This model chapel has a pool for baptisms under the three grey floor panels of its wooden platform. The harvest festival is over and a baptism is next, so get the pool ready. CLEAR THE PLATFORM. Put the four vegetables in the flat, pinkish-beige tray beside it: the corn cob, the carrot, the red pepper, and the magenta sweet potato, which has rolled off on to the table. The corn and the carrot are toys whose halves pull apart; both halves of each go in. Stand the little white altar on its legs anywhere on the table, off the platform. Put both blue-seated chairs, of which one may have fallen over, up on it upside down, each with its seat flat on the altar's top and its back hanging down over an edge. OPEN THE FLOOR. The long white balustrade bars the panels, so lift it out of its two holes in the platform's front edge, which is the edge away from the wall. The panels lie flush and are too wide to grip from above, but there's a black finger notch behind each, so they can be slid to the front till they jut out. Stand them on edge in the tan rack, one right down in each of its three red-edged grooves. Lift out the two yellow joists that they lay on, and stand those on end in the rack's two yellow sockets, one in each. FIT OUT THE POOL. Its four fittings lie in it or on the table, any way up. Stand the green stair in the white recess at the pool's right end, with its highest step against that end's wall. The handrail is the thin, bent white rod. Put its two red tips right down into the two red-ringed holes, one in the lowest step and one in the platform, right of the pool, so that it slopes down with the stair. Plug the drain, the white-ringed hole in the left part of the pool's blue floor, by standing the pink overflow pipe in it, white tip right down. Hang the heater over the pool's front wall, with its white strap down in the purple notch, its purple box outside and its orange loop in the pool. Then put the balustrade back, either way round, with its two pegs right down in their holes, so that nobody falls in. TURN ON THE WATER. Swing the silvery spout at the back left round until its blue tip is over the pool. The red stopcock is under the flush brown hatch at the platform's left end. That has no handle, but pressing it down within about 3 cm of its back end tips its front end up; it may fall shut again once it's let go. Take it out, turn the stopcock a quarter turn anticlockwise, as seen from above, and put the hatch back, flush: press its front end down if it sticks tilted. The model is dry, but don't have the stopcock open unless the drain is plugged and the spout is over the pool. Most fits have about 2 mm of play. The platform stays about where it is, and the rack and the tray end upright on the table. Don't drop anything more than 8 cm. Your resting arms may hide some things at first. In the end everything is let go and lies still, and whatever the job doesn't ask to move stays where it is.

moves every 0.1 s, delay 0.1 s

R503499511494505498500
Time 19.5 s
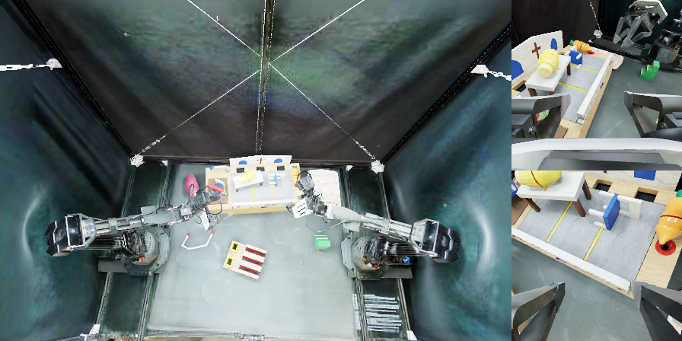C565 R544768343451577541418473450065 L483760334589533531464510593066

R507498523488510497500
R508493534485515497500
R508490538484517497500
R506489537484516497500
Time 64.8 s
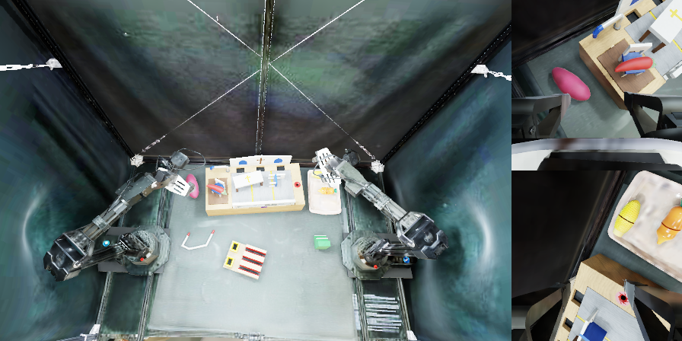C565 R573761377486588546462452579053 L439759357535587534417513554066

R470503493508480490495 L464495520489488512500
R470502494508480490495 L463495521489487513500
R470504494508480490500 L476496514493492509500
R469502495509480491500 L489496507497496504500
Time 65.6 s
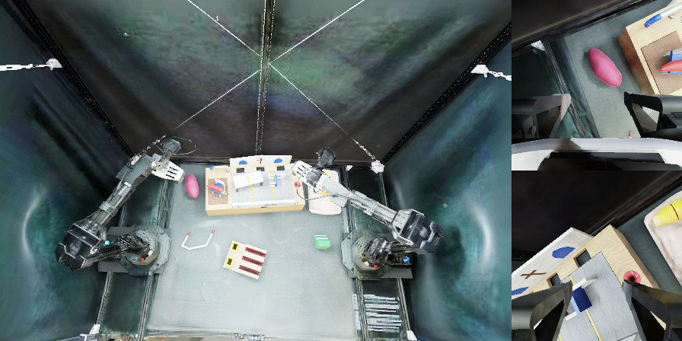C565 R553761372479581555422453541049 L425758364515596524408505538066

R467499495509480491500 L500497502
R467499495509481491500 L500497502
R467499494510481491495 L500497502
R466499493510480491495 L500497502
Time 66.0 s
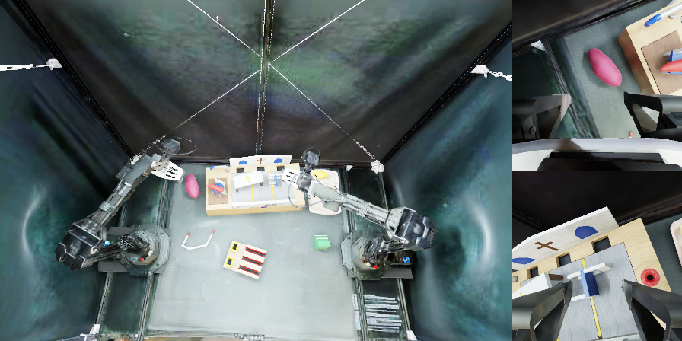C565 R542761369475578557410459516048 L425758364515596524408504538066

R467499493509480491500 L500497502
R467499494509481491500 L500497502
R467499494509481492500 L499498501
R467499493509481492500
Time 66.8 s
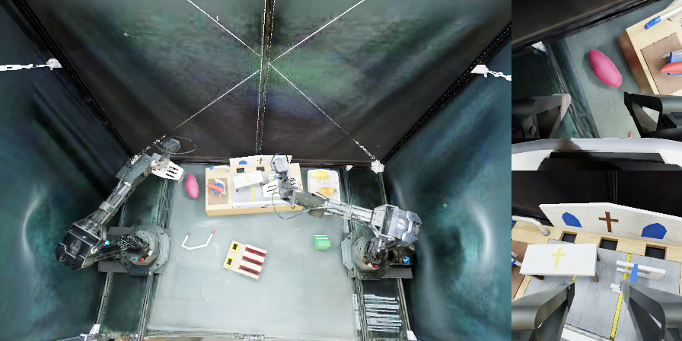C565 R521761363463573557408482464045 L425757364515596524408505538066

R466498493509481492495
R466498492508481493495
R466498492508481493500
R466498492508481493500
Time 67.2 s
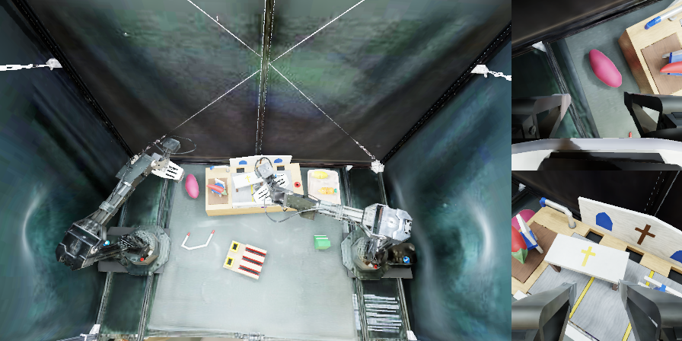C565 R510761360458572555419497442041 L425757364515596524408505538066

R466498491508481493500
R465497490508482493500
R467497491507483494500
R471498492506485495500
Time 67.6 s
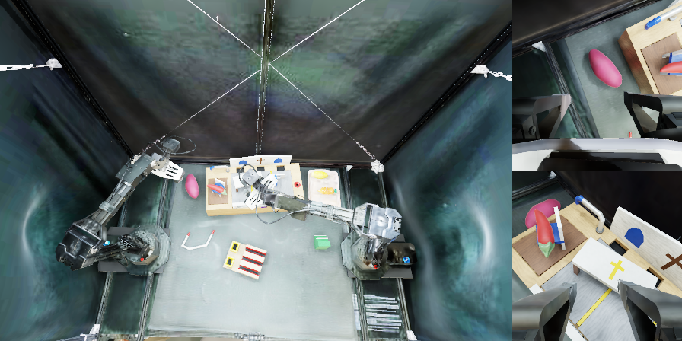C565 R499761356453572551435511425040 L425757364515596524408505538066

R476497494505488497500
R481499495504491498500
R484500496503493498500
R486501497502494499500
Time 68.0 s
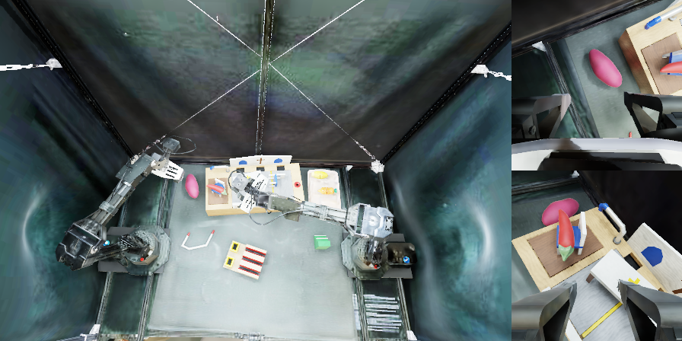C565 R492762354450572549448520417040 L425757364515596524408505538066

R488501497502494499500
R488500497502495500500
R488499498502495500500
R488500497501495500500
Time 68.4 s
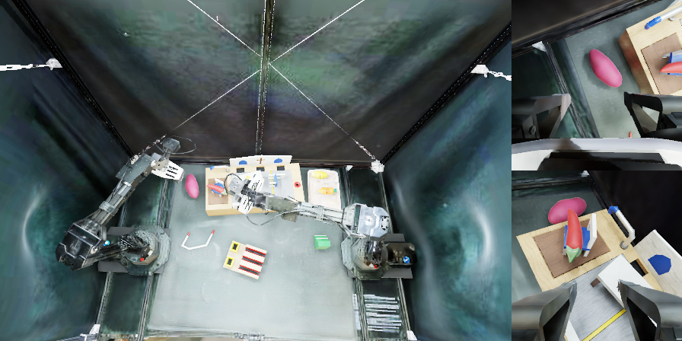C565 R489764353449572547454524414040 L425757364515596524408505538066

R491498498501497500500
R494497500
R496496500
R496496500
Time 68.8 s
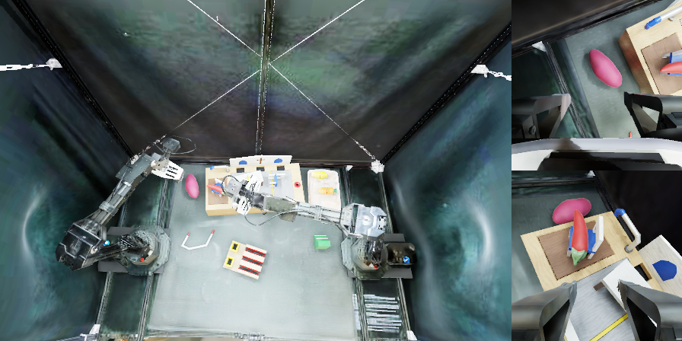C565 R488765352448572546458525413040 L425757364515596524408505538066

R496496500
R497496500
R496495500
R497496500
R497496500
R496496500
R497496500
R497496500
R497496500
R482496498500505502500
R468497496500511502500
R467498493500511501500
R470503495500509501500
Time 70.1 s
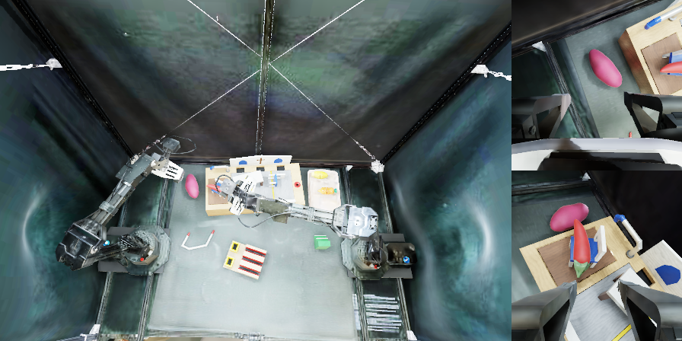C565 R481765352452572550451525416040 L425757364515596524408505538066

R472508501500508501500
R482506505501506501500
R487507507501503501500
R489507508
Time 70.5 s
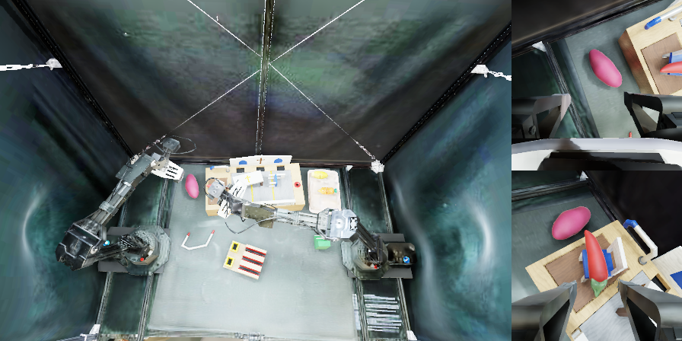C565 R473769352456572554445526421040 L425757364515596524408505538066

R490509508
R491506508
R492503510
R494501511
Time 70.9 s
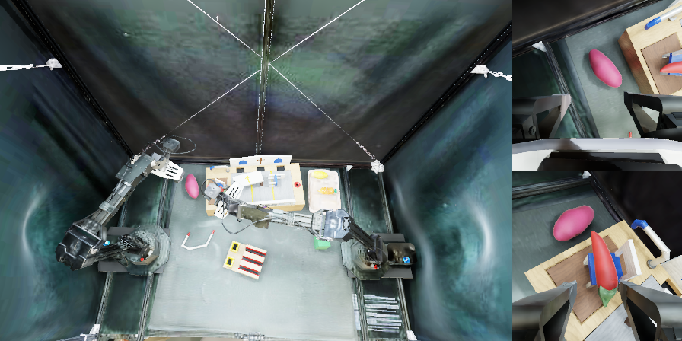C565 R470773352456572554445526420040 L425757364515596524408505538066

R495501512
R496502512
R496503511
R496506511
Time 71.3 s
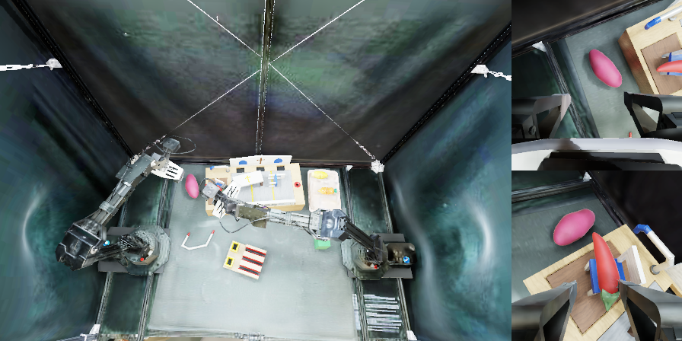C565 R468774354455571554445526420040 L425757364515596524408505538066

R498505510
R501505509
R502504508
R502504507
